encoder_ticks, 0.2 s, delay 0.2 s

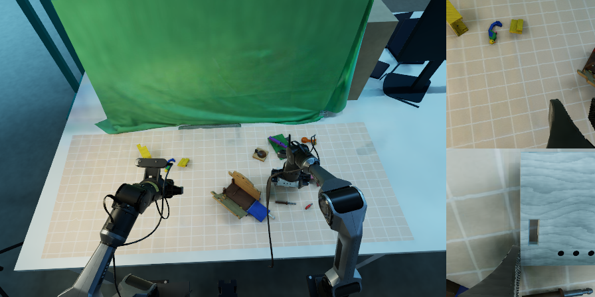R joints 13 117 -81 0 60 21, 377 -214 37, -1 -1 -100, -15 -99 1, 88. L joints -23 61 -63 4 59 -13, 273 214 264, 56 -14 -82, -15 -99 7, 27. Camera -112 33 1027, 56 0 -83, -2 -100 -2
2194,3375,1128,2049,2729,2288,88,1783,2745,1329,2092,2723,1900,27

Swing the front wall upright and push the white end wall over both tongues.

2201,3285,1109,2117,2760,2324,47,1615,2747,1301,2151,2692,1700,26
